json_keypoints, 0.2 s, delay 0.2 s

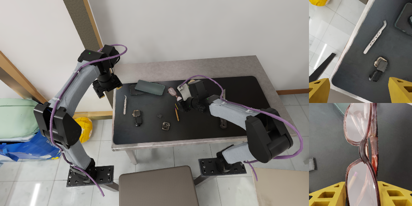R 320 -154 91, 54 35 -77, 53 -85 -1, 29. L 333 195 214, 19 8 -98, 50 -86 3, 62. Camera -150 9 861, 53 -2 -85, -7 -100 -2
{"right": {"points": [255.5, -195.6, 183.2, 307.0, -133.2, 91.3, 332.9, -174.8, 90.6]}, "left": {"points": [311.0, 186.0, 332.0, 354.0, 159.5, 215.6, 312.8, 230.7, 213.3]}}

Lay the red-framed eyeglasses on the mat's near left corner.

{"right": {"points": [250.5, -85.2, 186.9, 288.8, -15.4, 95.1, 316.7, -41.4, 94.9]}, "left": {"points": [361.7, 94.1, 275.8, 395.1, 67.5, 156.3, 331.5, 120.0, 155.3]}}
